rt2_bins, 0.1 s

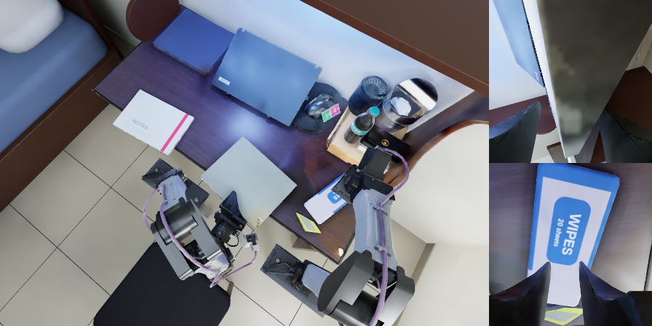R 290 -213 63, 35 -4 -94, -11 -99 0, 29. L 75 67 11, 95 2 -31, -31 3 -95, 58. Camera -17 -47 853, 25 18 -95, 58 -81 0

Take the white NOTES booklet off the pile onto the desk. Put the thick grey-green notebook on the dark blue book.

0 128 128 128 128 128 128 174 128 128 131 129 128 129 213
